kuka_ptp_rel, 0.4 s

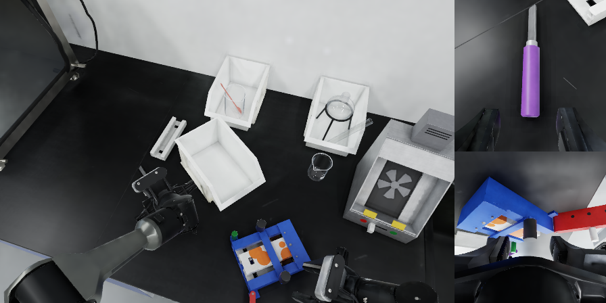R joints 0 103 -61 55 61 -113, 327 -135 100, 8 71 -70, -99 10 0, 48. L joints -24 119 -78 47 57 -107, 429 252 52, 37 52 -77, 82 -58 0, 39. Camera 171 -8 790, 51 16 -84, 30 -95 1

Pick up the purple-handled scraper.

R: GRIP(48.0)
L: PTP_REL {A1 2.28, A2 2.60, A3 0.32, A4 2.10, A5 -3.23, A6 -1.19}
L: GRIP(40.3)
